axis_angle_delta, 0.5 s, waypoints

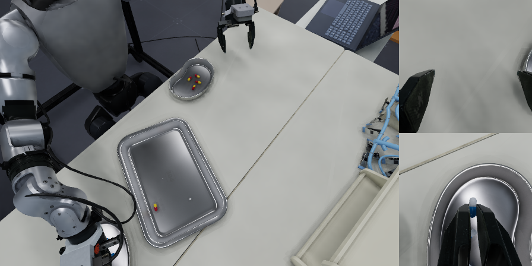R 393 -334 50, 60 -34 -73, -49 -87 1, 7. L 250 320 82, 57 -44 -69, -59 -80 2, 81. Camera 503 -177 563, -28 35 -89, 77 64 1

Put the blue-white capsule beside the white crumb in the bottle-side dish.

right position: -0.1 -0.4 -2.8; rotation: -0.03 -0.70 0.72 0.7; gripper: 0.3
left position: 0.0 0.0 0.0; rotation: 0.19 -0.96 -0.19 0.2; gripper: 8.2
